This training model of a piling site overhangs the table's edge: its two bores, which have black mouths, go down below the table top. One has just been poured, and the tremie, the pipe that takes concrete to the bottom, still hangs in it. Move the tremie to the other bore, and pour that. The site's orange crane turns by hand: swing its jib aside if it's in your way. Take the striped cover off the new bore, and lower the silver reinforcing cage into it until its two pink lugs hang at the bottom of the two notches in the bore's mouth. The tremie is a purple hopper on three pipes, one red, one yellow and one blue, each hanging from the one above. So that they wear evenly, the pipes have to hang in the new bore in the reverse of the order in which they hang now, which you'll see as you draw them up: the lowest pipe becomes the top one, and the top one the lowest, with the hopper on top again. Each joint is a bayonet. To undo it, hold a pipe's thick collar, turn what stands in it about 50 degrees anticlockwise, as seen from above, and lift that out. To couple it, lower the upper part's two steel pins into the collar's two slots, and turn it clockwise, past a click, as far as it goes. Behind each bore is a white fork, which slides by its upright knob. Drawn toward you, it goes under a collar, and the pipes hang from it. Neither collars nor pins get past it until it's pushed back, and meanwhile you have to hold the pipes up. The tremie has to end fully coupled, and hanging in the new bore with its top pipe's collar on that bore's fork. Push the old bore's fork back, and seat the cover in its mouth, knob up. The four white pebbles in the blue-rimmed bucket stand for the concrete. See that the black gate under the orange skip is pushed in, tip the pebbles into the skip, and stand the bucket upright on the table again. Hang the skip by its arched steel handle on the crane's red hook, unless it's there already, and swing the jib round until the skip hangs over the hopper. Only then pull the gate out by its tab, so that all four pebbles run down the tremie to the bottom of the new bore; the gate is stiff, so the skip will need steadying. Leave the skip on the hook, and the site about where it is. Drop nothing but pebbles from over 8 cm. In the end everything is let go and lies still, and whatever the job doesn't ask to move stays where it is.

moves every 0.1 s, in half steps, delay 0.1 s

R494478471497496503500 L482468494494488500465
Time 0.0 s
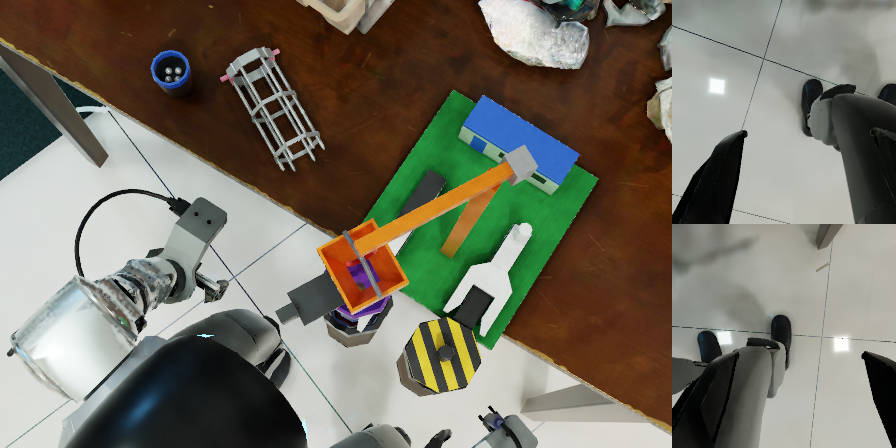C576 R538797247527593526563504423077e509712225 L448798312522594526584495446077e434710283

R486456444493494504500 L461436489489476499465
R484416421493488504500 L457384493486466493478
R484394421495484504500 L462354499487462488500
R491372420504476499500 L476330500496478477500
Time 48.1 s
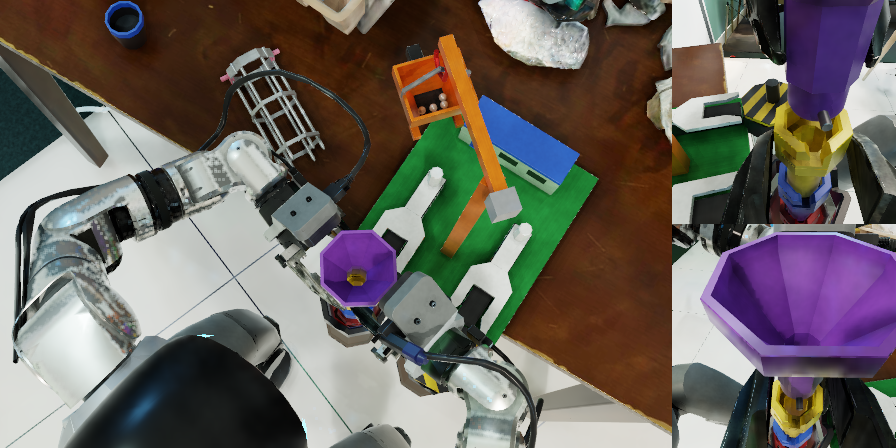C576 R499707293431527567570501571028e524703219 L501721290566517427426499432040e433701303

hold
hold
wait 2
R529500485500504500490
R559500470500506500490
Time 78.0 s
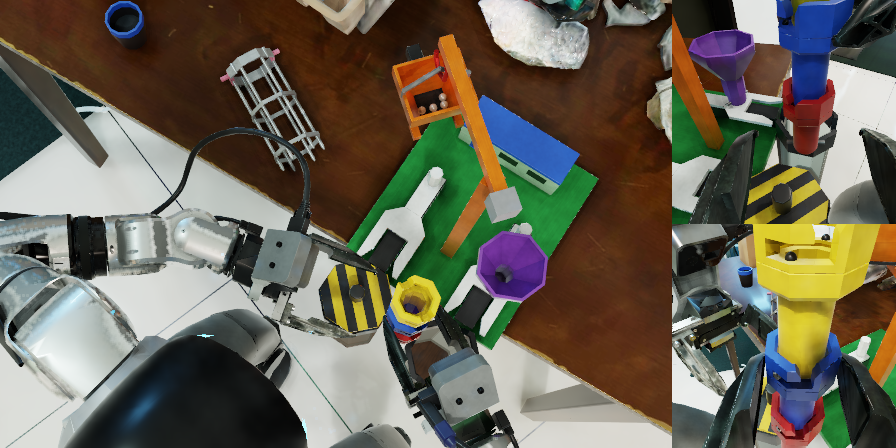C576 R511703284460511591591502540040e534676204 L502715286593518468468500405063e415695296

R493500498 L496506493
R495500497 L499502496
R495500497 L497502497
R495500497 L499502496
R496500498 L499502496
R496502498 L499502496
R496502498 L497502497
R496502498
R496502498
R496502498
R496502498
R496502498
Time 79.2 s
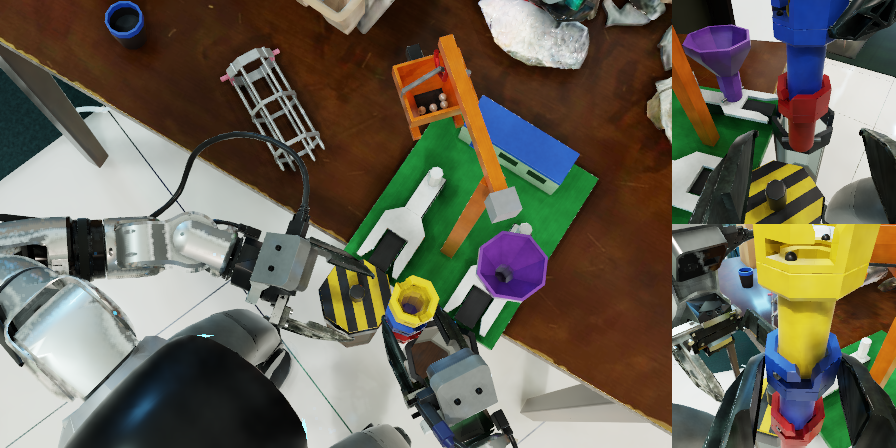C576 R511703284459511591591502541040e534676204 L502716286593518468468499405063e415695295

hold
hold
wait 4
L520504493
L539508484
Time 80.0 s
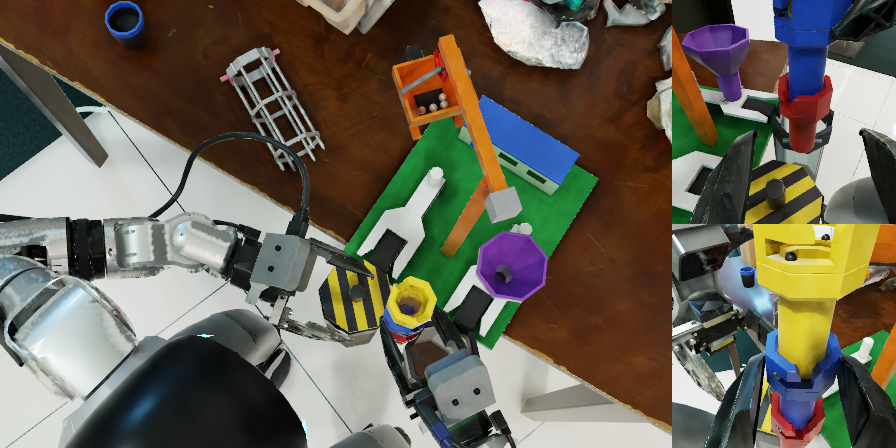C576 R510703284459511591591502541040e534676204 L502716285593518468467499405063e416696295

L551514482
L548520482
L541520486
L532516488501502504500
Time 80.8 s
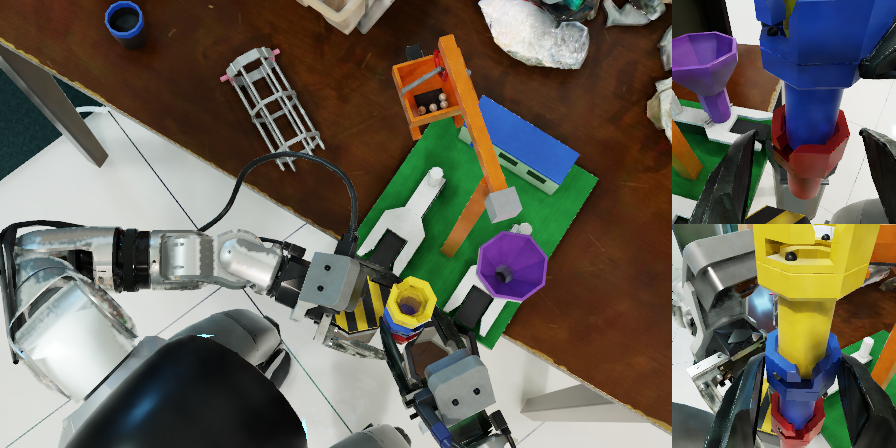C576 R510703284459511591591502541040e534676204 L513719281592518467466499406057e425702296

L503500500500500500460
L503500500500500500461
L503500500500500500461
L503500500500500500461
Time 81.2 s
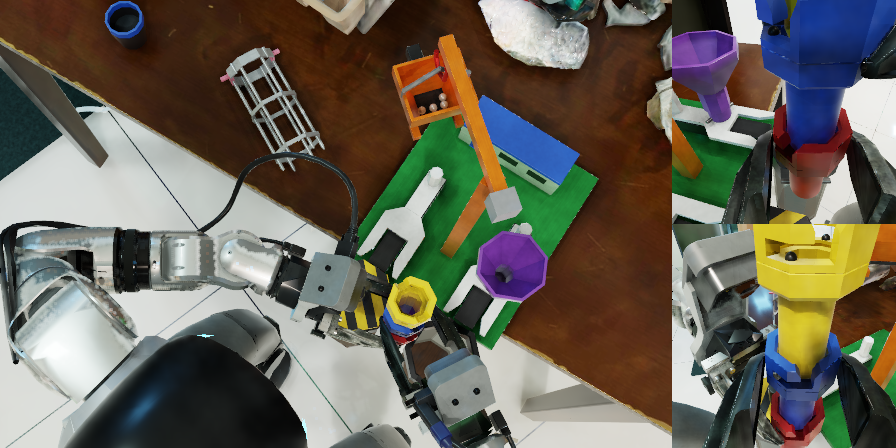C576 R510703284459511591591502541040e534676204 L513719281593519467467499406040e425702296

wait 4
R500498500500488500490 L502498499500512500490
R499498498500474500490 L502500499500524500490
R497498497500464500490 L500500497500534500490
R495498497500462503490 L496500495497536500490
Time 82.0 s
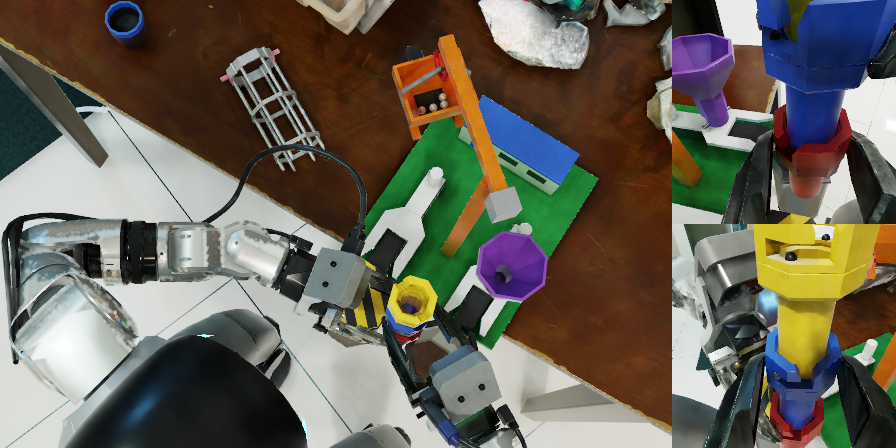C576 R511704284452512587588501548040e534677205 L514719281590519460459500409040e427702298

R496498498500464503490 L496498498497536500490
R496498498500464503490 L496498498497534500490
R499496498500464503490 L499498498497534500490
R497496497500464503490 L499496498499534498490
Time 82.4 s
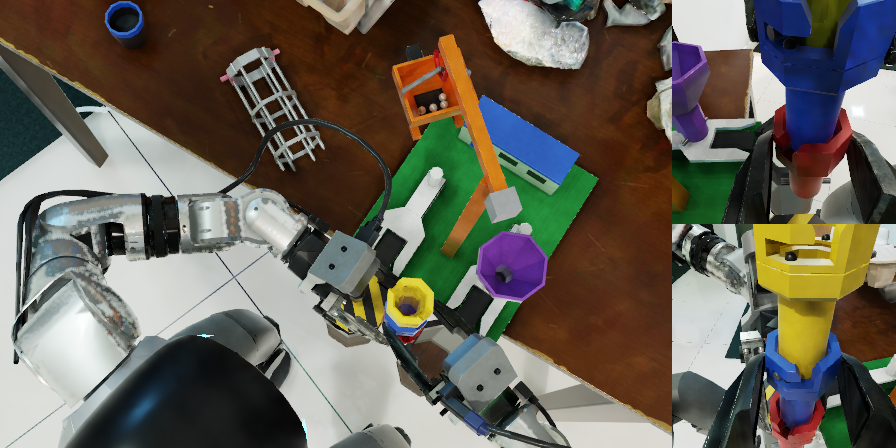C576 R510704284434512574575500566040e536679209 L513719281579519441440500420040e432701302

R500496497498478504490 L499496498499522498490
R500496500501490504490 L500494500496510498490
R503480503 L503492500
R505466506 L505492503
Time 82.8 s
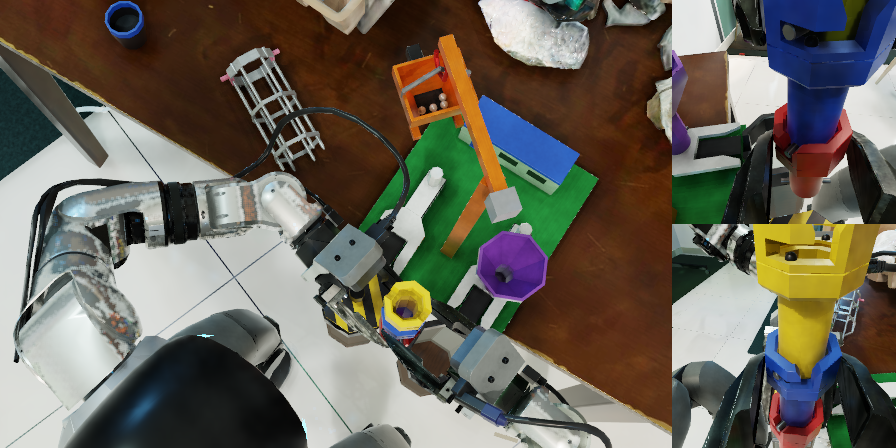C576 R509704283425512565565501576040e537681213 L512720280570520431430499428040e436700304

R504454505 L505490503
R504450505 L504490505
R505466506 L504490505
R505480506 L504490505
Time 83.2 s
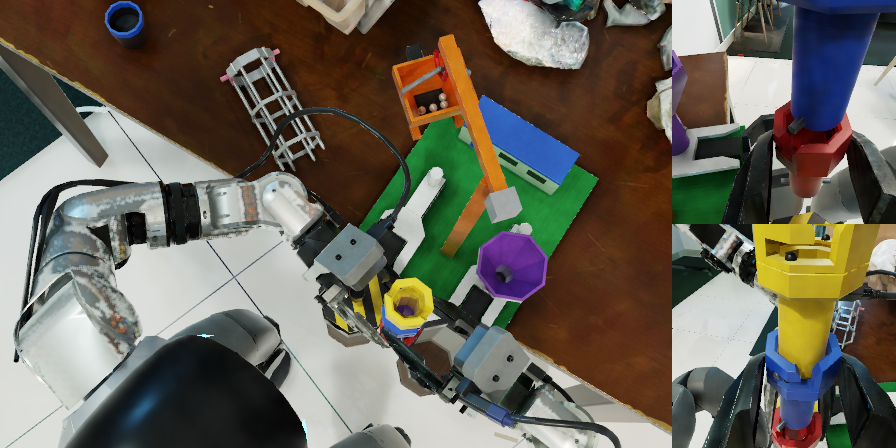C576 R509698283424511564564501577040e537678212 L512720280570519431430498428040e436701304

R505490506 L504490505
R507492505 L504490505
R510492505 L504492505
R510494505 L503494503
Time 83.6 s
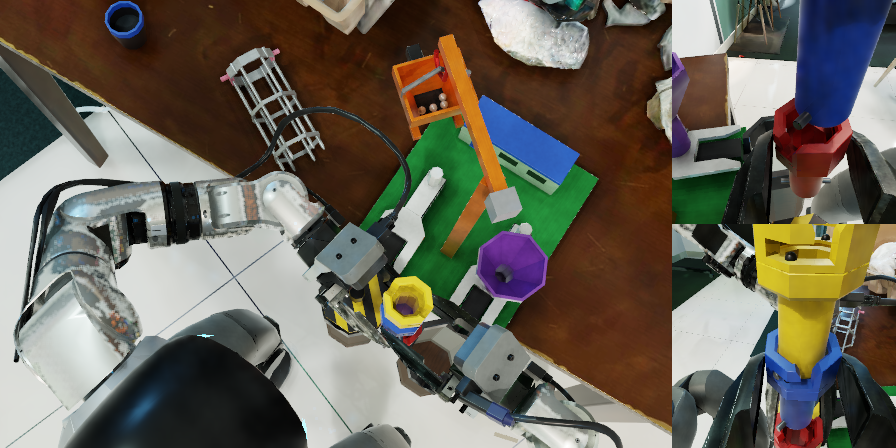C576 R509697283424511564564501577040e537677212 L512719280570518431430498428040e436700304

R510494505 L503496503
R510494505
R510494505
R508494506
R508496506
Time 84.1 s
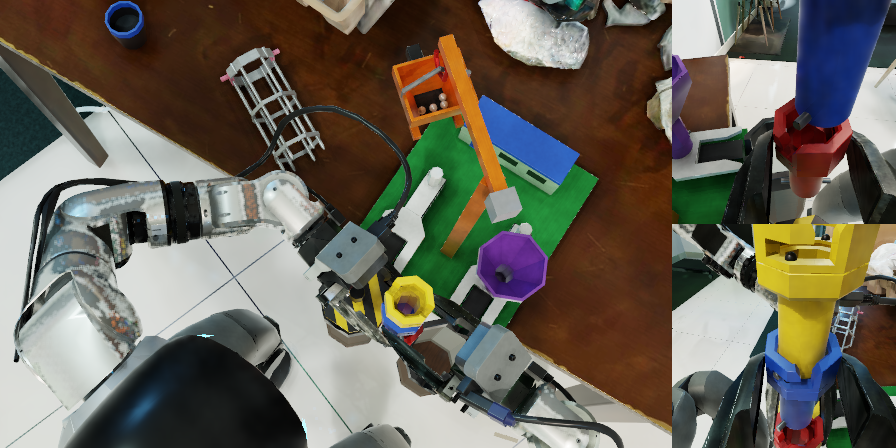C576 R509697283424510564565501576040e537677212 L513719280570518431430498428040e437700305

R505498503
R504498502
R503496503
R503496503
R503498503
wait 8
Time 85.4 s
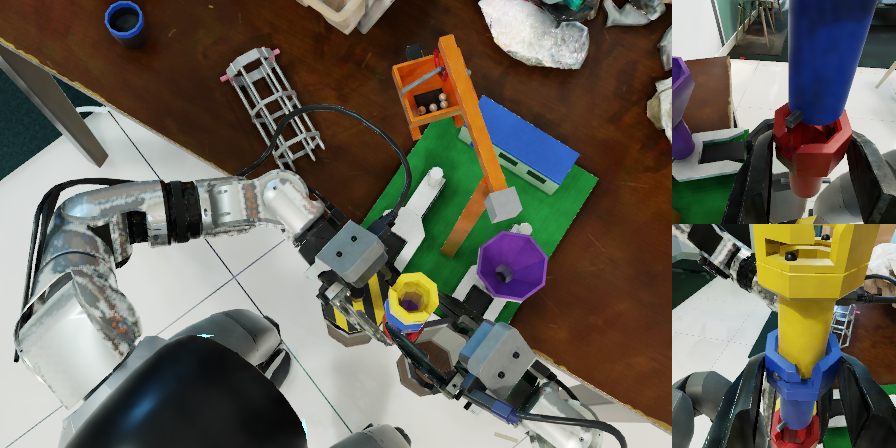C576 R510696284425510565565501576040e538677212 L513719280571518431430499428040e436700304

L503496519500480500490
L507492536501462502490
L511486559501440502490
L516484571503430500490
L514486580503422500490
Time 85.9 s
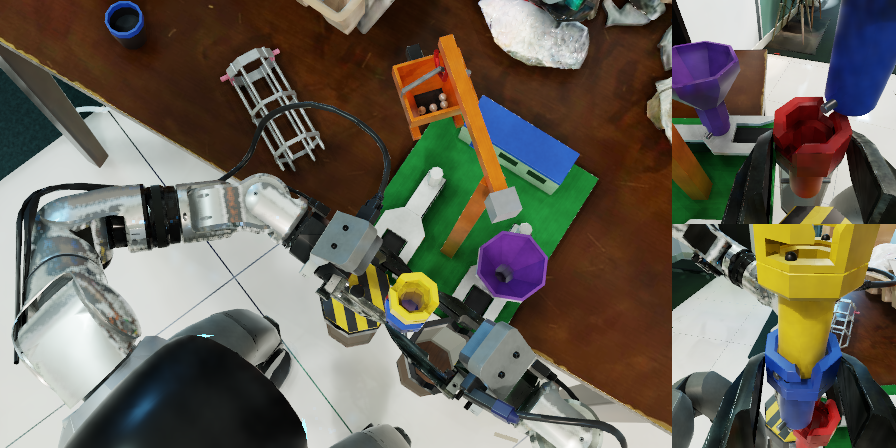C576 R510696284425510565565501576040e538677212 L514718288585519451451499413040e431700303

L511488583503420500490
L506496583504420502490
L501502584504420502490
L498508574504430502490
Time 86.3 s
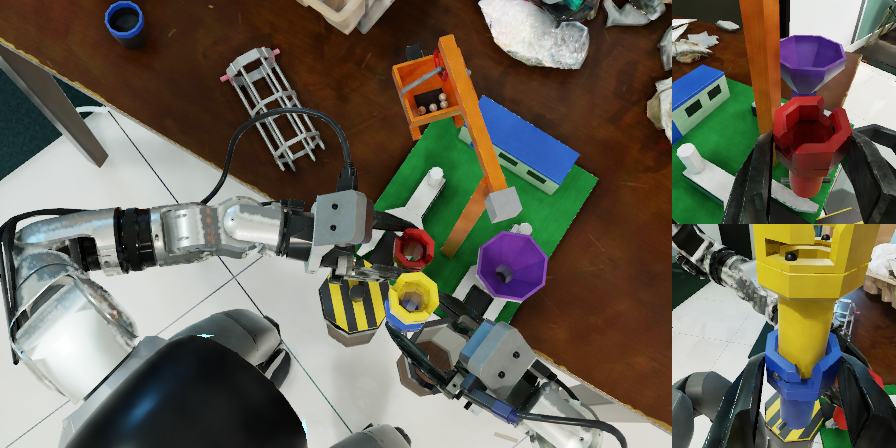C576 R510696284425510565565501576040e538677212 L517716302598519497497498400040e426702297

L494510566505436503490
L493518546504454505490
L492522531504468505490
L493520514504484505490
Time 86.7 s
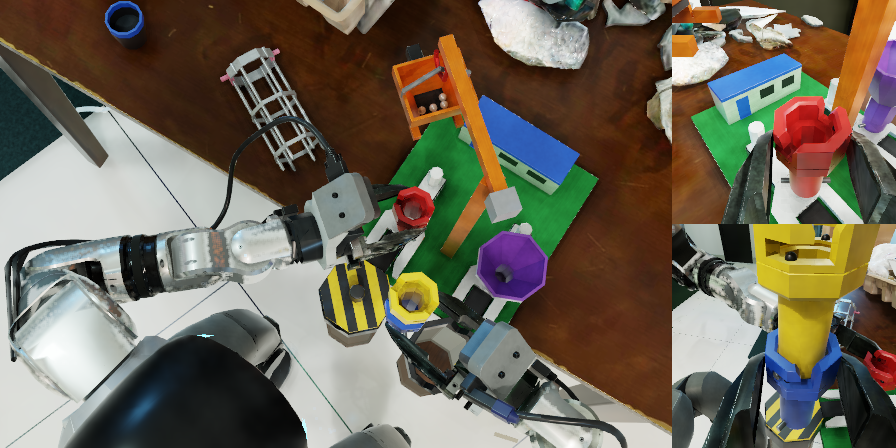C576 R510696284425510565565501576040e538677212 L517718313593519532532499405040e428706292

L494514502503494503490
L498508494
L498506494
L499506493
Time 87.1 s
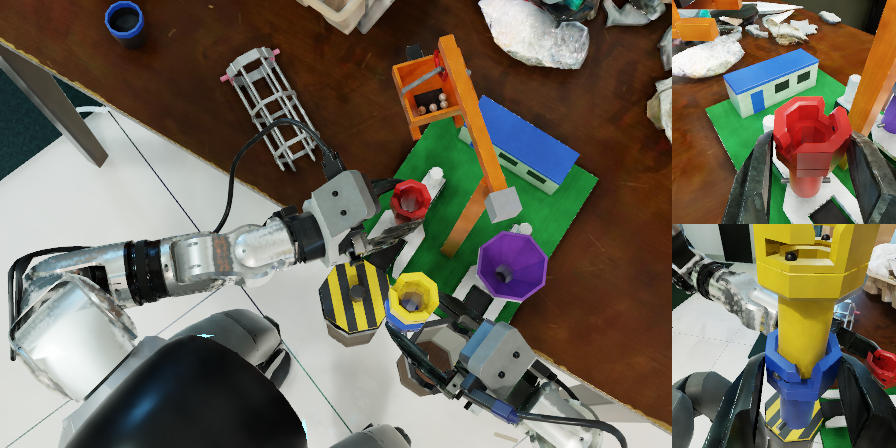C576 R510696284425510565565501576040e538677212 L517719315591520537537500407040e428707291

L498504491
L498504491
L498504491
L498504491
L498504491
L498504491
L498504491
L499502493
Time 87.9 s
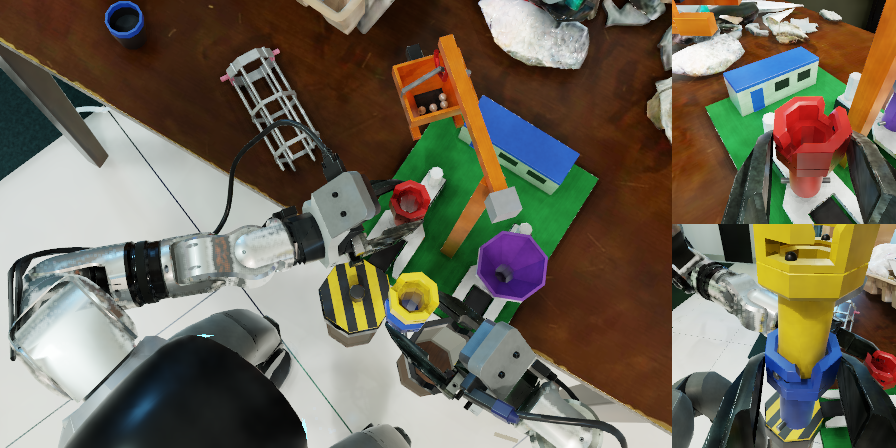C576 R510696284425510565565501576040e538677212 L516720315591520537537500407040e428707290

L499500496
hold
hold
hold
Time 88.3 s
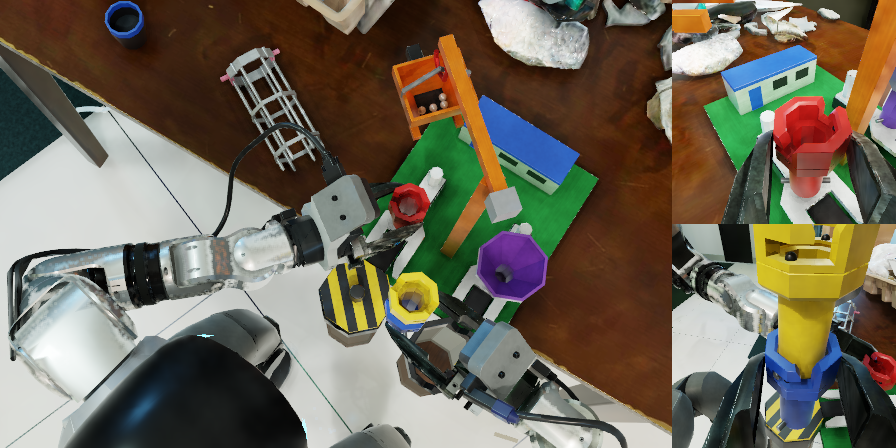C576 R510696284425510565565501576040e538677212 L516720314591520536537501407040e428707290

L500504500
L500510500503500500490
L498514501
L498516501
L500510500
L500506500
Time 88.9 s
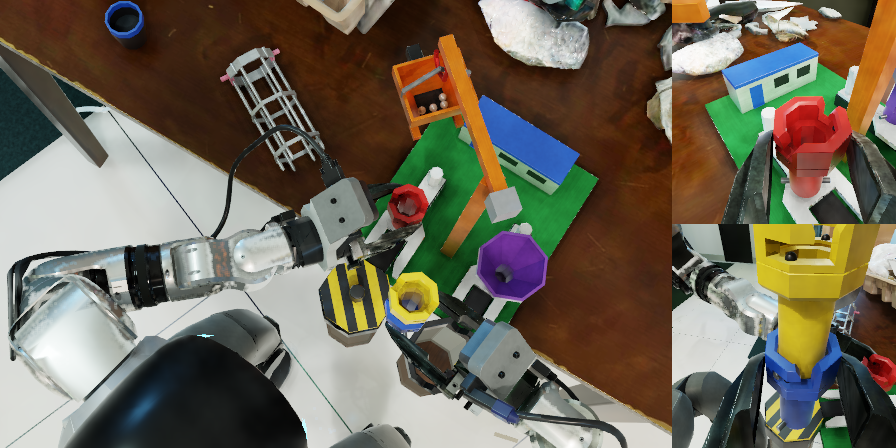C576 R510696284425510565565501576040e538677212 L516721314591519537537502407040e428707290

L500506500498500501525
L500506500498500501525
L500506500498500501522
L500504500498500501505
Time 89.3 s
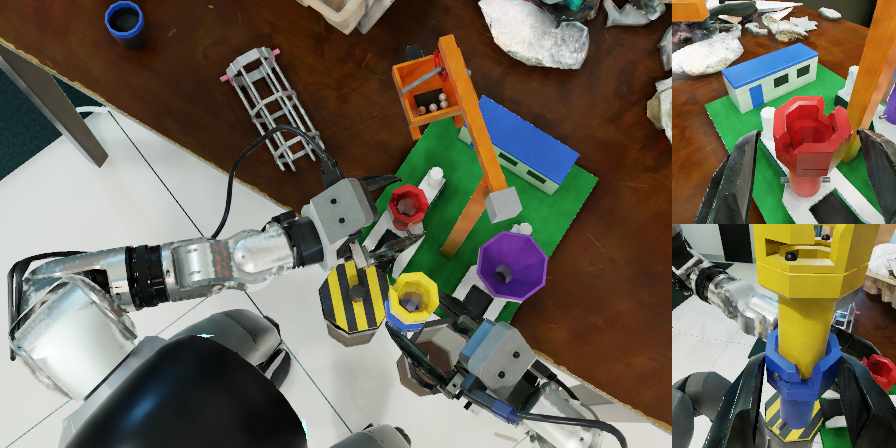C576 R510696284425510565565501576040e538677212 L516721314591519537537502407061e428707290

L500504500
L500504500
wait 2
L500504500
L468496488
L439490476
L436454457500528497500
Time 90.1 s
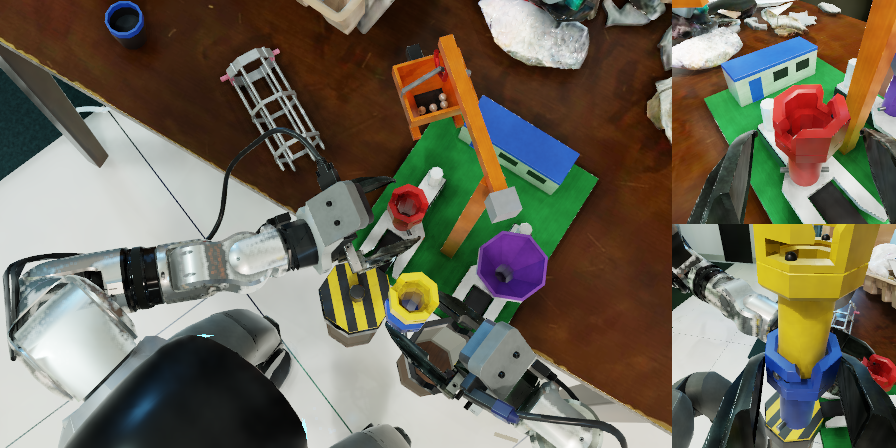C576 R510696284425510565565501576040e538677212 L513723313591522536537502407064e425705290

L454418447501554492500
L480404443498574491500
L495408443495576494500
R507518508500512500490 L506414449495572494500
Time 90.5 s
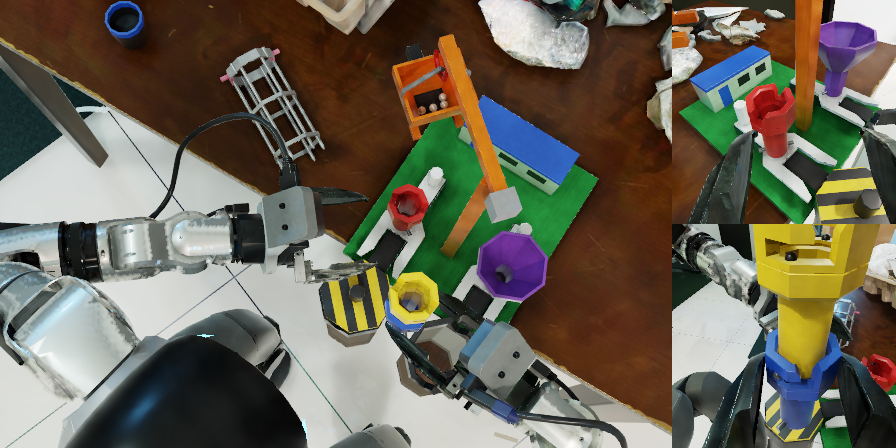C576 R510696284425510565565501576040e537677212 L505712304598521506506502400064e415695295

R513538518500522500490 L509424452495568497500
R519560525500532500490 L521452463493546498500
R522572528499536498490 L530480477496524501500
R525576529499540498490 L521502490495508504500
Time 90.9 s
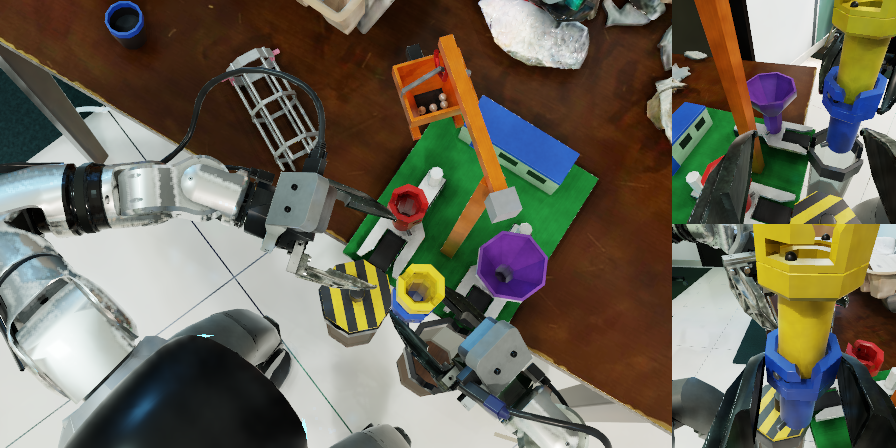C576 R512703287435509575576503566040e536681212 L508700296594517470469501405064e418689305

R525576529500540497490 L508506501
R521568524500534497490 L501504507
R517560520500528497490 L501500507
R508538509500516497490 L501498507
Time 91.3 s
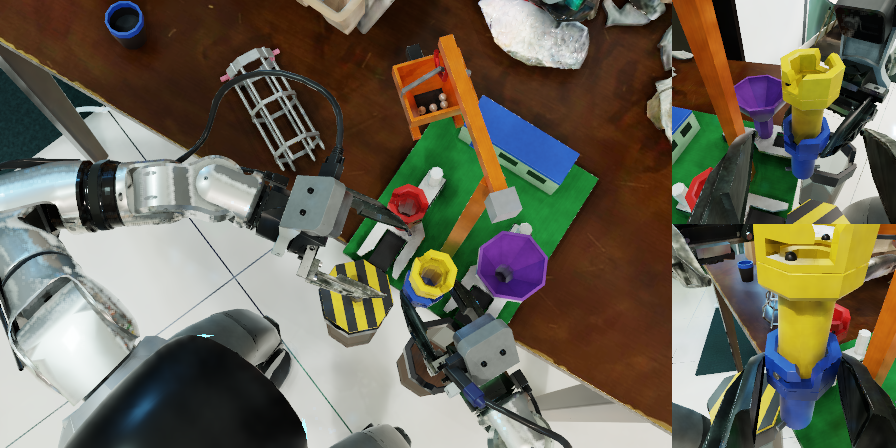C576 R516714293454508588589504546040e533689213 L510700294592519467466499406064e421690306

R501520502500506497490 L501498507
R497506497 L501498507
R493504495 L501498507
R492504497 L501498507
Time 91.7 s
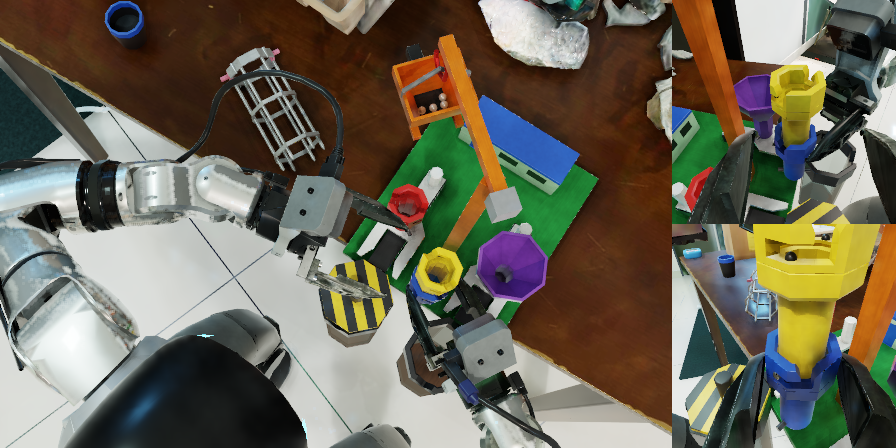C576 R518717294460508591591503540040e532692214 L510700294592519467466499406064e421690306

R492504497 L501496507
R492504497 L501496507
R492504497 L501496507
R492504497 L501498504
R492504497 L501498504
R492504497 L501496504
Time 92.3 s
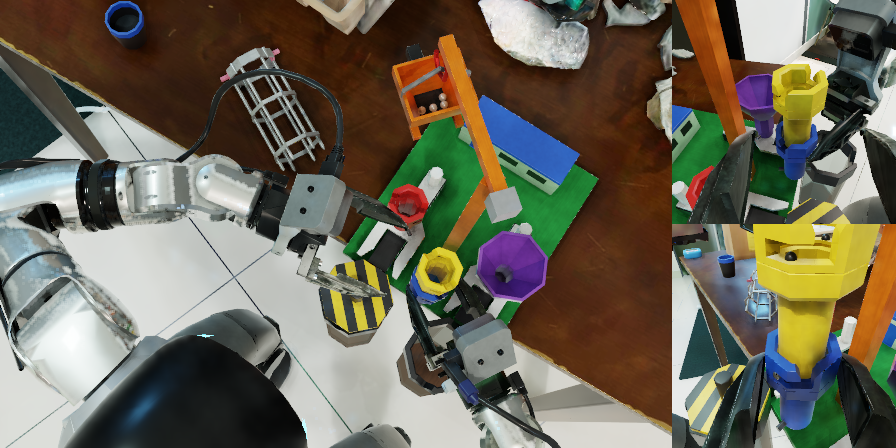C576 R518717294459508591591503540040e532692214 L510700295593519467467499406064e421690306

R492504497 L501496504
R495502497 L501498504
L501498504
L501498504
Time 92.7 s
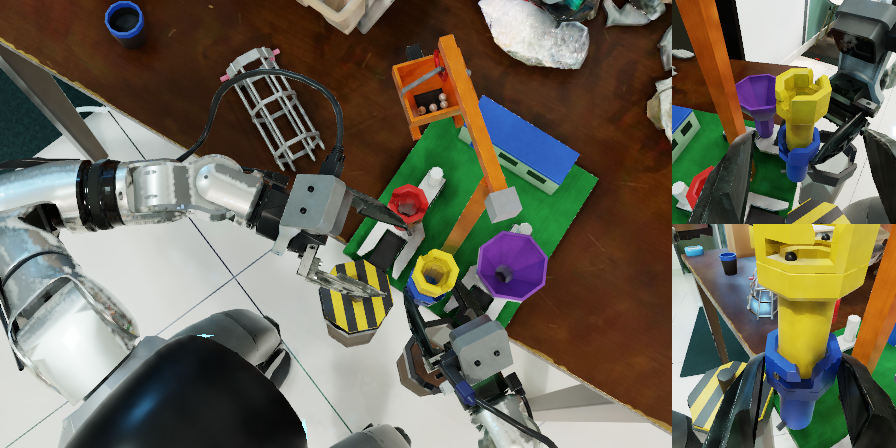C576 R517718294459509591591502541040e532692214 L510700295593519467467499406064e421690306

L501498504
L501498504
L501498504
L500498503
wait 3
L518502493
L535506485
L545514479
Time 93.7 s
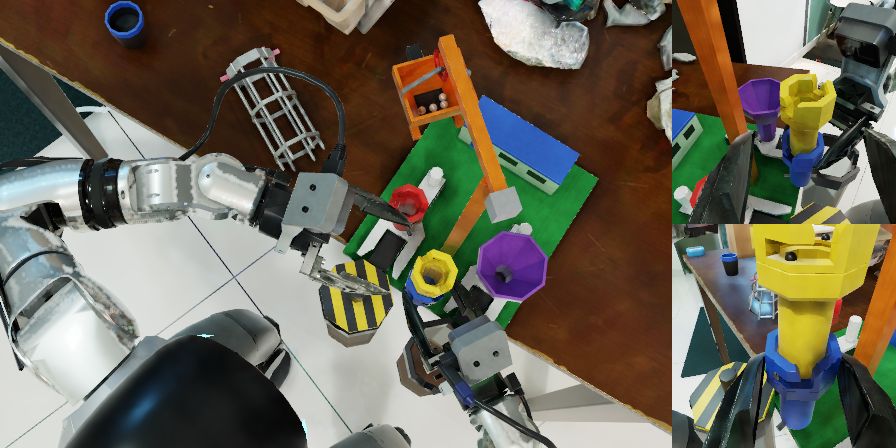C576 R517718293459509591591502541040e532692214 L511699295593517467467500406064e422691306

L544522480
L537522484
L529518488
L515514493
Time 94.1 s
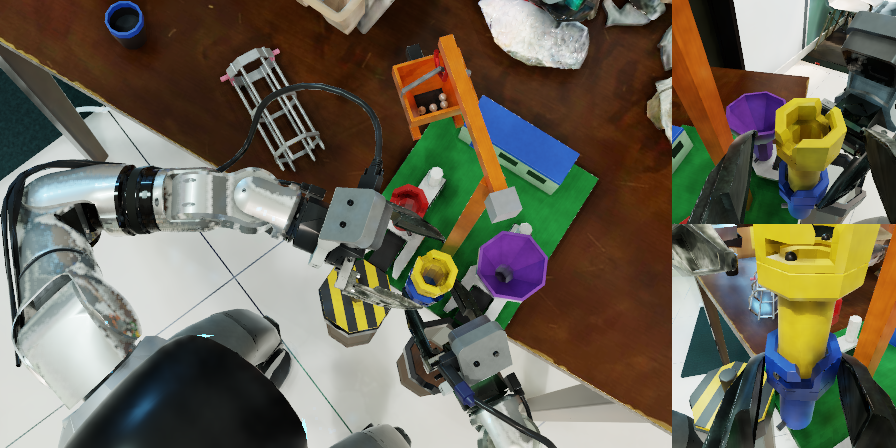C576 R517718293459509591591502541040e532692214 L519701291593517467466499406064e430695307

L506508495
L500506497501500502460
L500502497502500499460
L502502499502500499460
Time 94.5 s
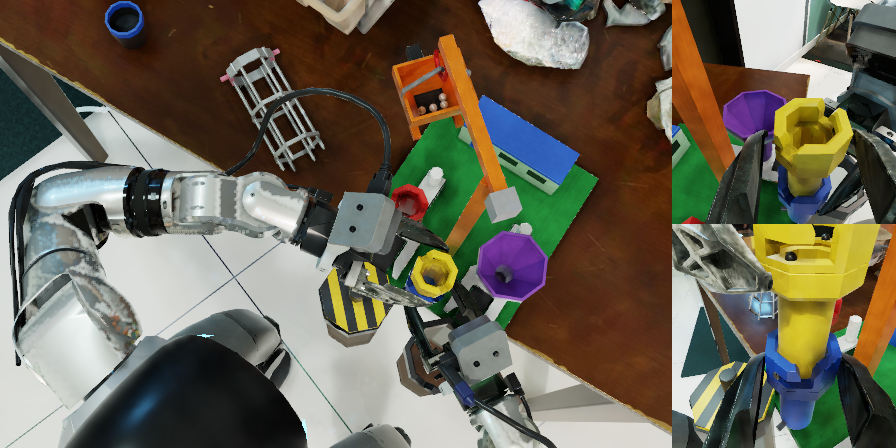C576 R517718293459509591591502541040e532692214 L520702291593518467467499406045e431696307

L500502497500500500461
L502502496500500500461
L502502496500500500461
L502502496
